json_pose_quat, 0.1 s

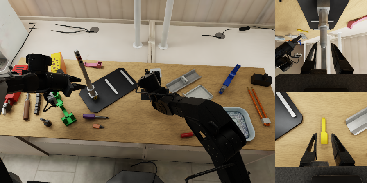R 474 -40 92, 69 8 -72, 11 -99 0, 30. L 431 247 180, 47 -53 -71, 75 66 1, 31. Camera 40 -6 774, 53 4 -85, 7 -100 0
{"right": {"position": [0.474, -0.040, 0.092], "rotation": [0.022, -0.925, -0.051, -0.375], "gripper": 0.030}, "left": {"position": [0.431, 0.247, 0.180], "rotation": [0.347, 0.383, 0.842, -0.155], "gripper": 0.031}}

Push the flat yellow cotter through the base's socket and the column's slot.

{"right": {"position": [0.482, -0.040, 0.086], "rotation": [0.017, -0.925, -0.048, -0.376]}}
